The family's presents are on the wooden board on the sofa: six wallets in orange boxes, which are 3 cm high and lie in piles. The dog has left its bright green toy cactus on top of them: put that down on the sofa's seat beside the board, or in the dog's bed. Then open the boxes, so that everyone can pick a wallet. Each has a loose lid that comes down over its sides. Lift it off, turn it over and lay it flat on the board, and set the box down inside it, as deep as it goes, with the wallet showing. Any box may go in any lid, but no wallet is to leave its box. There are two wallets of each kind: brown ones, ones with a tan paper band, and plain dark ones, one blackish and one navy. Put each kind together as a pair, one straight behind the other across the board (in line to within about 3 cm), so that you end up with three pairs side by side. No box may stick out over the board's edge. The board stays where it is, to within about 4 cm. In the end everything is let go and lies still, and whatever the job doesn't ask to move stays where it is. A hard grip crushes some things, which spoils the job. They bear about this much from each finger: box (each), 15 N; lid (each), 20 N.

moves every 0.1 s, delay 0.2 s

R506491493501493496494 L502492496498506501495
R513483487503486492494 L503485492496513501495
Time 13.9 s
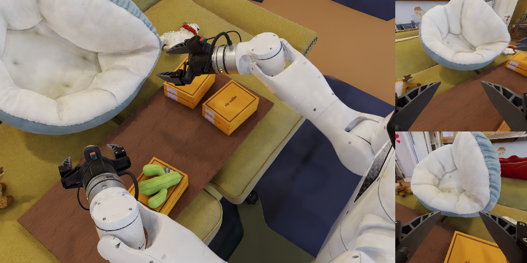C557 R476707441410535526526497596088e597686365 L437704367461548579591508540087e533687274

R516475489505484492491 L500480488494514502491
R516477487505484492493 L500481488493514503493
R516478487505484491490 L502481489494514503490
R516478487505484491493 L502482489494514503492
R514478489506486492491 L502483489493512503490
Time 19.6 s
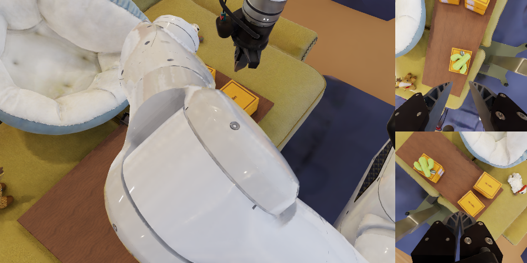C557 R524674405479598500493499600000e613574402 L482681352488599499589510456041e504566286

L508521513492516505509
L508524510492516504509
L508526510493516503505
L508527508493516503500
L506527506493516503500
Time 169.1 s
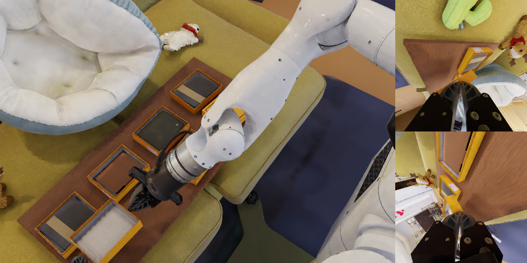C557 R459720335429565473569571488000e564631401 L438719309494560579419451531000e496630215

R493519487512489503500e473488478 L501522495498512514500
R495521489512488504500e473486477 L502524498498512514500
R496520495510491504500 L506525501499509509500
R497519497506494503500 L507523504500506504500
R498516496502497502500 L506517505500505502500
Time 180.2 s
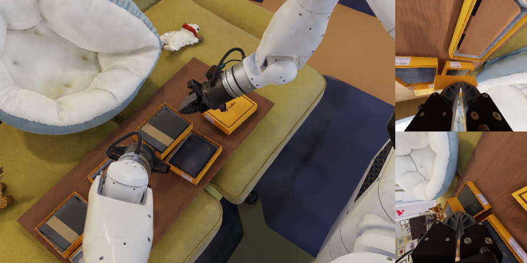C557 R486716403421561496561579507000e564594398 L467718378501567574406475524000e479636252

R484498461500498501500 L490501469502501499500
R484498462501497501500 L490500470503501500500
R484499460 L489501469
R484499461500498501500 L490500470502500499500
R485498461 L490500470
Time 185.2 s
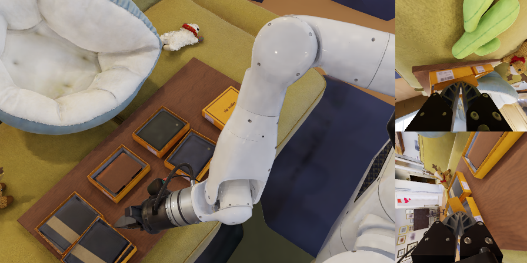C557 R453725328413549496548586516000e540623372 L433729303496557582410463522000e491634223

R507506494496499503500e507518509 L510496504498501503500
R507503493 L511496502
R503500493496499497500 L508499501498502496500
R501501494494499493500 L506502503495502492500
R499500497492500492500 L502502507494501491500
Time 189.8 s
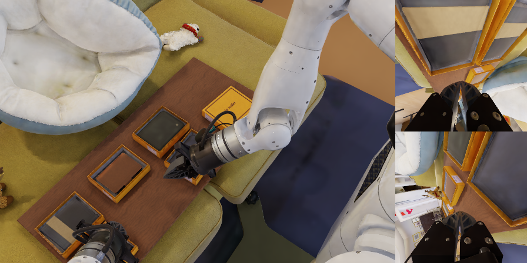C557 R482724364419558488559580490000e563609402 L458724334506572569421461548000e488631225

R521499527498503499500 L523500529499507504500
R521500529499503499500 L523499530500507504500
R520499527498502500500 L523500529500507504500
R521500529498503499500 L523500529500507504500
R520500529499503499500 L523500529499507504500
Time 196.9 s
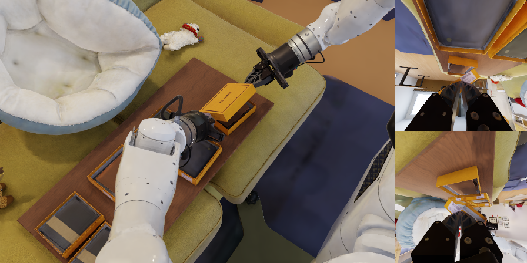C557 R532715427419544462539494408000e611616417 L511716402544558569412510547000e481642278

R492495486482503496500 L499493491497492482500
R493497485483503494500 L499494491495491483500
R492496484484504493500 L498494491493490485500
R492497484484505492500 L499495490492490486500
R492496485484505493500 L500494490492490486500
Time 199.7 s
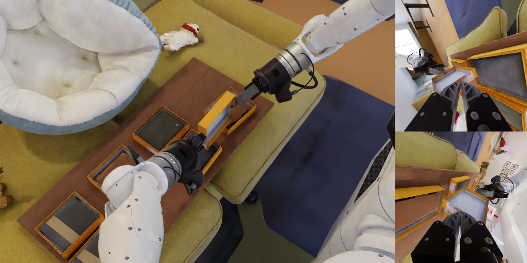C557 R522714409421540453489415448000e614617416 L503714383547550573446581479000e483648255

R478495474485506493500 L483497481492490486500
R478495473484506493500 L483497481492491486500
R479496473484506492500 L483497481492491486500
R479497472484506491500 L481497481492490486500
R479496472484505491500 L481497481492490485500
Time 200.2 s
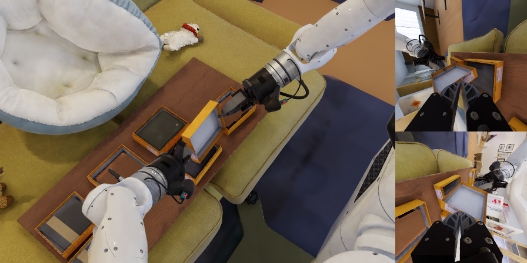C557 R512714399421539454469408475000e611616417 L494714372547550573473587458000e483646249

R478496472485506491500e494501500 L481497481491490486500
R478496472486506490500e495501500 L481498481489491488500
R480495471488506489500 L482497481488491489500
R480495472490506487500 L481496482487491491500
R479494472493506486500 L482497482485492492500
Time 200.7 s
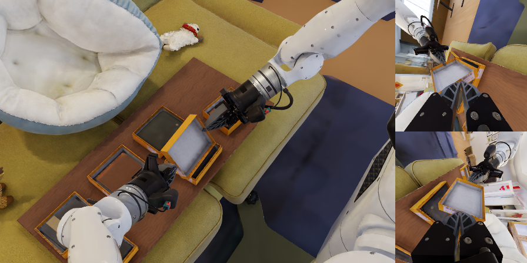C557 R503714389422544455450413501000e607615417 L485714362546553571500580440000e482641244

R479494474495506486500 L483496483485493493500
R480494473495504485500 L482496484485492494500
R480495473496503484500 L482497485484492495500
R479496475498503485500e474489495 L483498486484493495500
R480497475498503485500e472492494 L484499487484493495500
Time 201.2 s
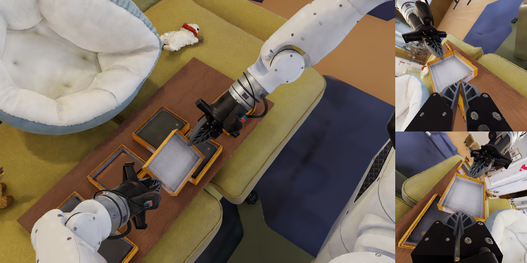C557 R494715378433562459428433517000e597609415 L476715351544567559521557420000e481634244

R481500475497502484500 L485501488484492496500
R481501477498502484500 L486502489485492496500
R481503480498503486500 L488504490486491495500
R481506480497503487500 L488507491486490495500
R484510482496505487500 L490510493486490494500
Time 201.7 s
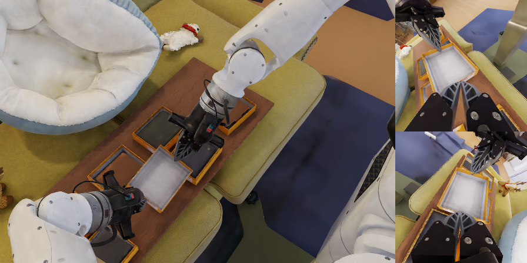C557 R486718368454580462411461525000e579606410 L467719341542580542540525412000e478631249

R485512483496506487500 L491512495487489494500
R488514486495508488500 L494514497488487494500
R490515488494509490500e483520492 L497515498488486494500
R493516491494512491500e489521496 L501516501490486494500
R494515492494514491500 L501516502491485494500
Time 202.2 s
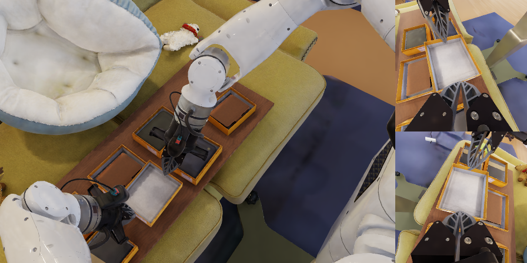C557 R481725363467586462410483539000e567610404 L462725337542585532559500420000e478632255

R496515492495509495500 L502517502494489495500
R497515493496505498500 L503517503497494497500
R498514494497502499500 L504516504499498498500
R497513495 L504514504
R500506498 L502507501
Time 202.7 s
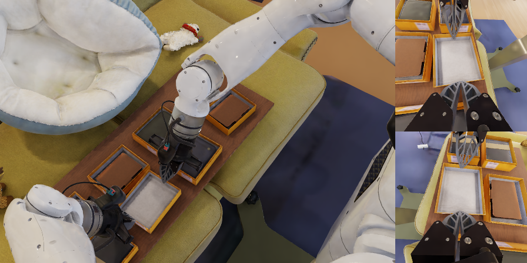C557 R480734363470587461416494554000e564618403 L461735336542586530572489431000e478636260

R503501501 L499502498
R504499503 L498500496
R505500505 L496500496
R503495504 L497495496
R502490503 L497490497
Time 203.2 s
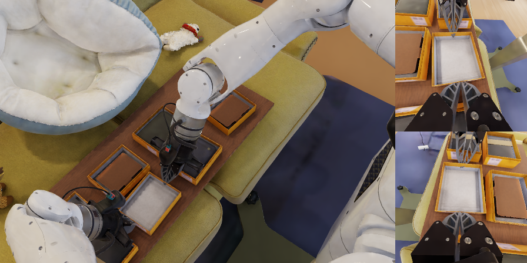C557 R481735363469586460416495553000e564619403 L461736335543585530571488430000e478637260

R501484503e509494506 L497483499
R501480503e511492507 L497479499
R499486501 L498486500
R499494500 L498494501
hold
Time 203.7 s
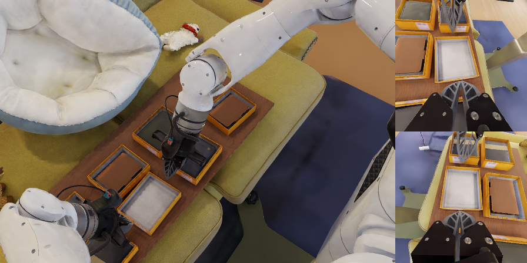C557 R482729365469586460416494553000e567617405 L460730334543585530571488430000e478634258

hold
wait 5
R503491504 L503491504
R506482508500501501500 L506482508501499500500
R511484517 L512484518503500500500
R517491523499500502500 L517490524
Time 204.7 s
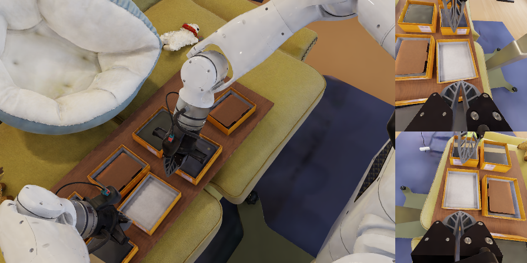C557 R484725366469586460416494554000e570615407 L461726335543585530572488431000e477633258

R520497526 L521496527502501500500
R521500527499501501500 L522498528503501500500
R520500525e527505511 L522500527
R521501526499501501500e527507510 L522501527502501499500
R520500524498501502500 L522500528503501499500
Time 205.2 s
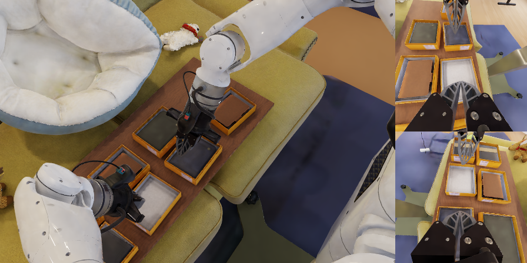C557 R494723380466585459416492554000e583612412 L470724350543584534572491431000e477633260

R521501525 L522501527
R521501526498501501500 L523501527502500499500
R520501527 L523500528
R521502528 L522501526502500500500
R520501527499501501500 L522500528503501500500
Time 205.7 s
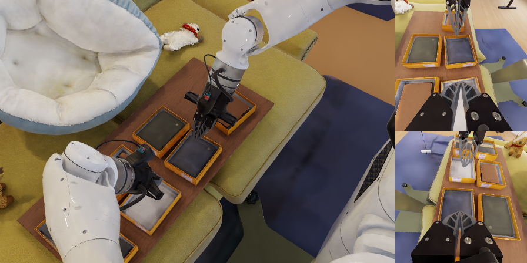C557 R503723392463583457417492555000e594614415 L479724362543582537573493432000e478635266

R520500527e522508503 L522500527
R521502528499501501500e521509502 L522500527502500499500
R518500525 L521500527e506513515
R520501527499501501500 L522502526502500499500e507513516
R521501527499501502500 L523500529503500499500
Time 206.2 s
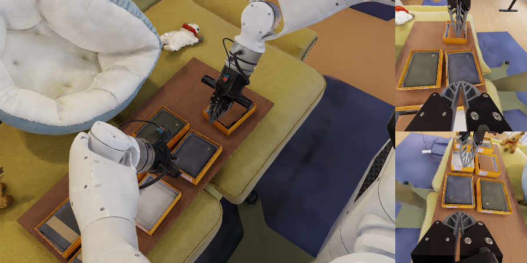C557 R513722405462581456417491555000e603616417 L489724376543581540573495431000e479638274

R522503528 L521501527
R522503527499501501500 L521500527502501499500
R521502527 L521501527503501499500
R522502527499501500500 L521501527
R521502527499501501500e507511499 L522501527502500500500
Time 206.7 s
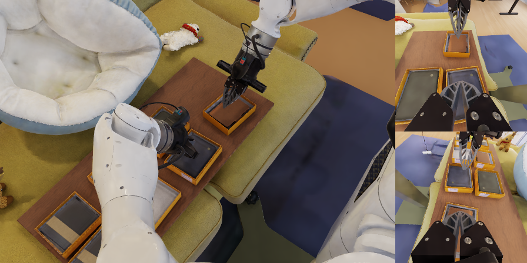C557 R523722419459579455418489556000e609618417 L499723390544579543572498431000e483642283

R513502517e506509500 L513500516e507508510
R511502514 L512501513e507508509
R511500514499500501500 L513501516501499499500
R512501517 L516500517
R507502510 L508501509
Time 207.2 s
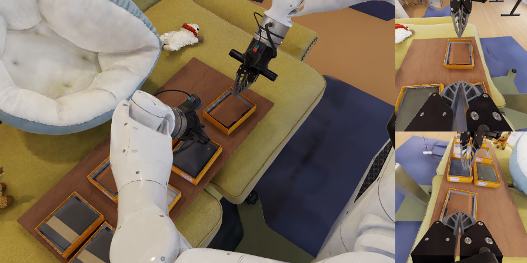C557 R531722428457578454418489557000e611620417 L506723400544578545573499431000e486645290

R505501507 L506500508
R506500506499500501500 L506501509501500500500
R506501508 L507500509
R506502507 L506501507
R504501505 L506501507
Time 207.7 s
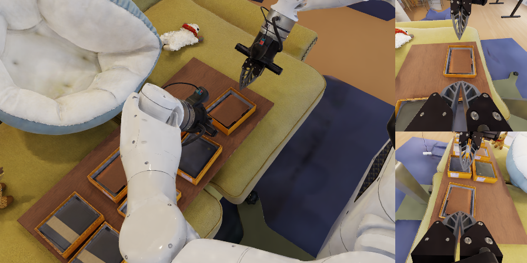C557 R534722433456577454419488557000e611622417 L510723405544577546573499432000e489646294

R504500505 L506500506
R504500505 L505500506
R503501505 L504501506501500500500
R501501502 L503501503
L502501501
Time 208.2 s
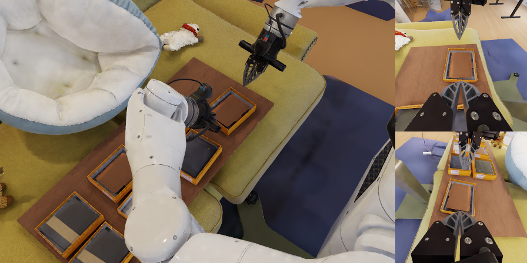C557 R537723436456577454419488557000e610623417 L512723408544577547573500432000e490647297

hold
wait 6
R501509497499500501500 L498509500
R502519494499501501500 L496518501
R503524495 L497523499
R502523496 L501523499
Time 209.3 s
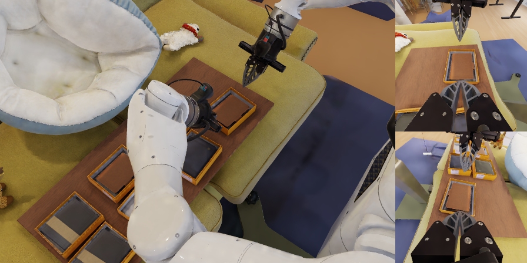C557 R536727435455576453419488558000e609625416 L511728409544576547573501432000e492648298

R500517498 L502517500
R501512498 L502512500
R498506498 L503506502
R496503496 L505504503
R495501494 L506502505
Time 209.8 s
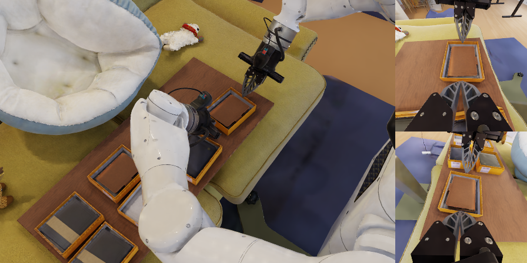C557 R536733434455576453420488558000e606628416 L512734410544576547573500432000e495650301

R495500494 L505501505
R497499496 L504501503
R497499497 L504499502
R497492497 L504492501
R497485497 L504485501
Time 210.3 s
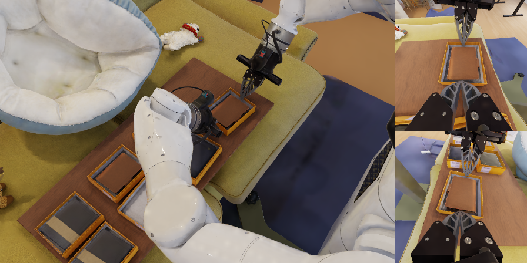C557 R535734433455577454420489558000e607627416 L513734411543577547573500432000e495650301

R493474495 L501472499
R490467493500498503500 L499464496501500501500
R483469486500497504500 L492465489502500502500
R478474481500498504500e513494499 L487470483502500502500
R473481476500498504500e509498499 L482479479501499502500e485498472
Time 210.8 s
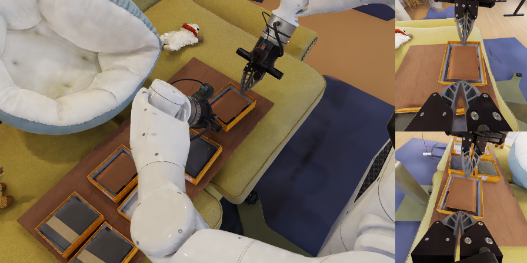C557 R533723430456576453419488557000e611623417 L511723408541578547574502432000e490647296

R473486475500498504500 L482485478501499502500e488500473
R474493473499498504500 L483491476500499501500
R473494473499498504500 L482494476500499502500
R473497472500497503500 L481495476
R473497472500497503500 L481496476501499502500
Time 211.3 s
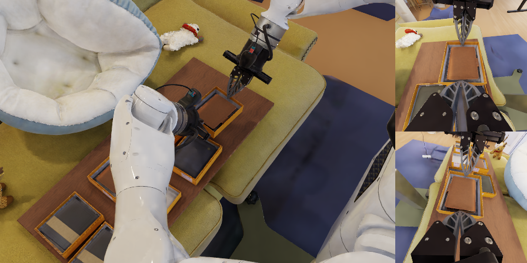C557 R521718419453574452418484556000e613621416 L500717396536580548575505435000e483644282

R473497472499498503500 L480496476
R474498472499498503500 L482496476501499502500
R474499471499497503500e491507500 L481497476500499502500e498501475
R474499471500497503500e490508500 L482497476500499502500e499502476
R474498471500498504500 L482497476501498501500
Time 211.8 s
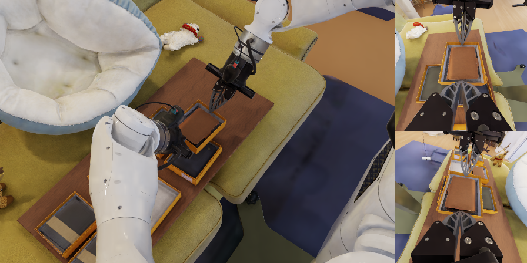C557 R509718406452572451417480553000e607622417 L488717383531581549577509436000e480642269

R475498471499498504500 L482497476501499501500
R475498471499497503500 L482498476500499502500
R474498471499497503500 L482498476
R474498471499498503500 L482497476501499502500
R474498471499498503500 L481497476
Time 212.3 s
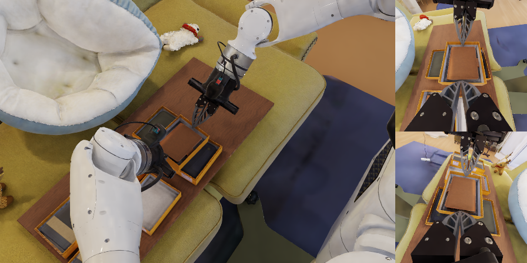C557 R495719393449570449417476550000e600625416 L476716369526582550578512439000e480641256

R474498471499497503500 L482498476500499502500
R474498471499498503500e484511496 L481498476
R484497482e493509498 L491497487
R486497483499499503500 L491498489501499501500e503502490
R483498482500498502500 L491497487e504502488
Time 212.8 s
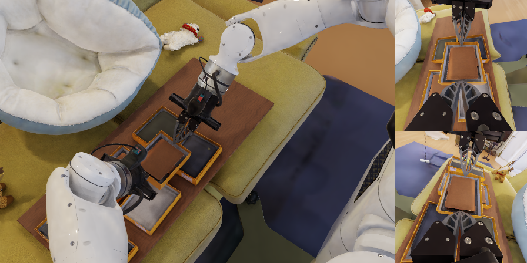C557 R485719382448568448417473548000e592628415 L466716358522583551579515441000e481639248

R484498480 L491498485500500501500
R489497488500499502500 L496498493
R491497490 L498498495
R491497489 L497498494
R490496487499498502500 L495498494501499500500
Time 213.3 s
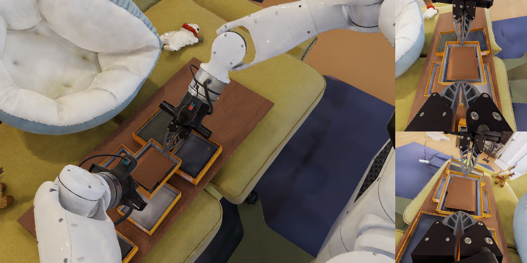C557 R480719377448568448416472547000e588629414 L462716352520584551579516441000e481638244

R491497489 L497498496
R492497491 L500498496
R492497491 L500498496
R492497491 L499498496
R493497492 L499498497500500500500
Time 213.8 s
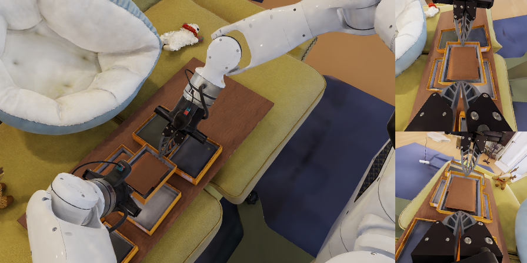C557 R477719374448567447416471546000e586630413 L459716349519584551580517442000e482638242

R495496494 L501498499
R496496496 L503498501
R497497496 L504498502
R497497496e502504500 L504498502
R497496496 L504498502
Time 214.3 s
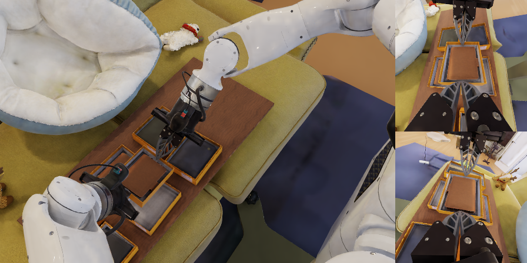C557 R476720373448567447416471546000e585631412 L458716348518584551580517443000e482637241

R498496496 L504498502
R498496497 L504498502
R498496496 L504498502
R500497490 L505499496
R501498484500499502500 L507500490
R503500478 L509502484501501500500
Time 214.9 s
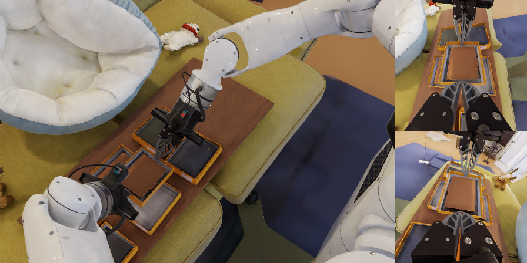C557 R476719371447567447416471546000e586632412 L458716346518584551580517443000e483637239

R505503475 L510503482
R505505476 L510506483
R504506478499500501500 L510507485501502499500
R502509486 L508510492
R501510492 L507513498
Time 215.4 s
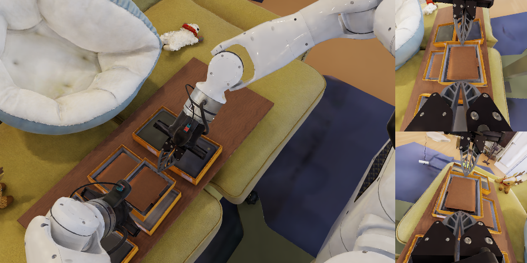C557 R478722363446566448417469547000e586633412 L460718338517584552580519442000e485636234

R500509496 L506512502
R500508497 L507511503
R501504499 L508506505
R502500501 L508502507
R501498501501499501500 L508500507501501499500
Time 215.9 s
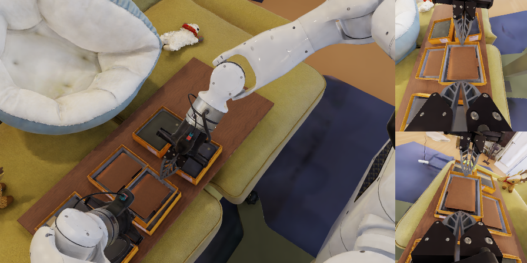C557 R479727363447566447417470547000e586635412 L461723338518584551580519442000e486637233

R501498500 L507501506502501499500
R500496497504500498500 L506504502505501496500
R499496496507500496500 L506507500508501494500
R498493491506498497500e494495499 L503510497507499494500
R499494490505498497500e495497499 L505509496506499494500
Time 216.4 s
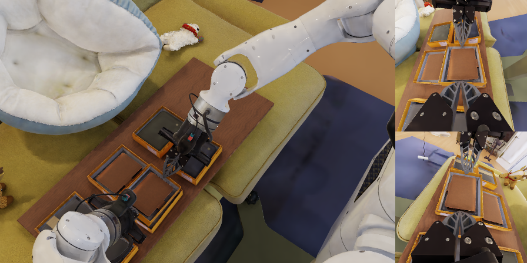C557 R480728364449572453416470545000e586634412 L462725339521579557580520443000e486638233

R500494490 L506504496503500497500
R502494490 L508500496
R501497494497500497500 L507499500498501496500
R500499495495500493500 L506501502496501492500
R496500498494500492500 L502502505495500490500
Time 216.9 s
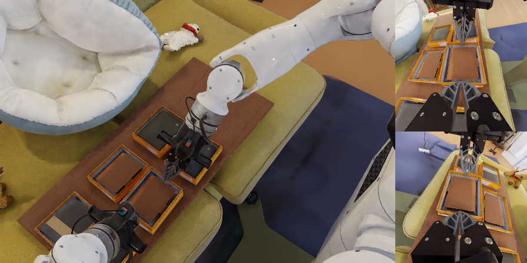C557 R482728361454576454414474543000e584633412 L464728336526576559581516444000e487640233

R495501499493500491500 L502503505494500489500
R496500498495500495500 L502501505497500493500
R497498497 L503498504
R499501495 L505501502
R499504496 L505504502
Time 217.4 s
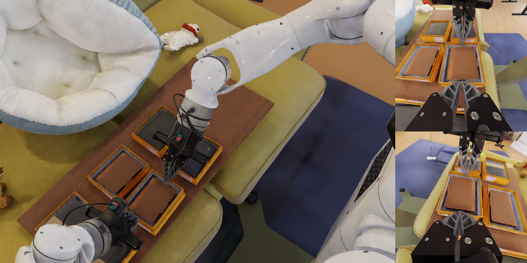C557 R482729362463577448412488545000e579634410 L463729337535577554583502444000e484642240

R498503496500503501500 L501503505500505500500
R498500497500506501500 L497501508500508500500
R501498498499504501500 L495498506501505499500e498507515
R503497500 L496498500e501505504
R504498503 L497499497
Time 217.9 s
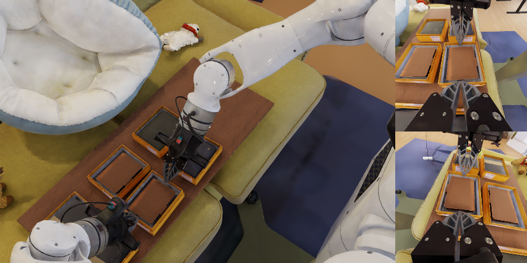C557 R482730362459577450415487550000e581634410 L462730337539577551578501438000e484644244

R504499505 L497500495
R503496505 L497496496
R502492504 L497492496
R502487504 L497485498
R501482503 L498481498
